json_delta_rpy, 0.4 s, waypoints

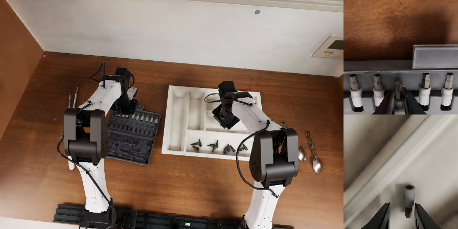R 431 -173 26, 11 -8 -99, -71 -70 -2, 24. L 427 261 31, 1 0 -100, -10 -99 0, 11. Camera 58 35 845, 43 3 -90, 10 -99 2

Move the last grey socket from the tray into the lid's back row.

{"right": {"position": {"x": -1.4, "y": -3.0, "z": -11.7}, "rotation": {"roll": -0.5, "pitch": 1.7, "yaw": 0.5}, "grip": 0.25}, "left": {"position": {"x": 1.1, "y": -1.8, "z": -0.8}, "rotation": {"roll": -1.0, "pitch": 0.2, "yaw": 0.0}, "grip": 0.05}}
